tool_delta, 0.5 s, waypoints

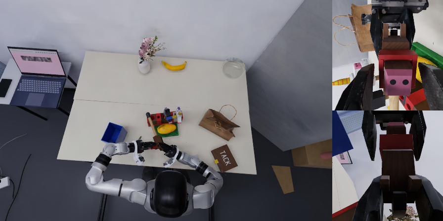R -28 965 169, -83 -39 39, 46 -89 8, 26. L -60 950 159, 88 44 17, -43 90 -9, 43. Camera 1124, 1 93 35, 100 -1 0

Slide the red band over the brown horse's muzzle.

R496499498501499499474 L493505467501495489501
